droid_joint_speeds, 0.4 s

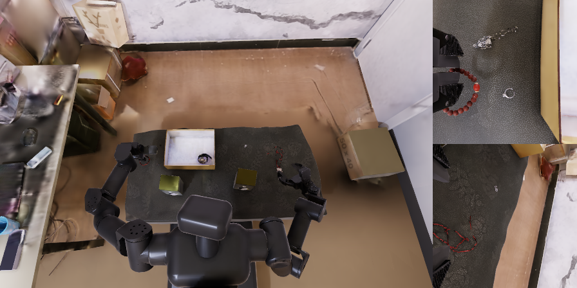R joints 19 -15 -37 -111 4 27 61, 377 -438 173, 75 33 -58, 41 -91 1, 82. L joints -41 51 -53 -74 -23 16 -65, 499 410 89, 14 1 -99, -99 0 -14, 6. Camera 62 -24 1437, 35 -2 -94, -3 -100 1

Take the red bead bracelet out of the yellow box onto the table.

[0.00, 0.00, 0.00, 0.00, 0.00, 0.00, 0.00, 0.00, -0.01, -0.15, -0.03, 0.45, -0.03, -0.28, 0.18, 1.00]
